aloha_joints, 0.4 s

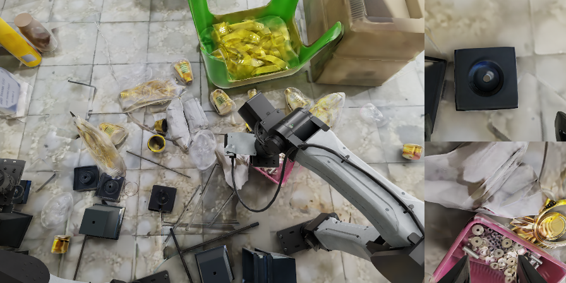R joints 21 86 72 -69 1 -50, 266 -168 144, 13 3 -99, 94 -32 11, 37. L joints 28 118 91 -41 -20 -39, 392 545 81, 15 47 -87, 95 -32 -1, 96. Camera 148 1 765, 28 -9 -96, -30 -95 0
[0.496, 2.056, 1.583, -0.717, -0.344, -0.682, 0.98, 0.375, 1.503, 1.257, -1.197, 0.011, -0.876, 0.37]

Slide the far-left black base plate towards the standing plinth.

[0.496, 2.056, 1.583, -0.717, -0.344, -0.682, 0.98, 0.208, 1.510, 1.155, -1.177, 0.000, -1.036, 0.37]
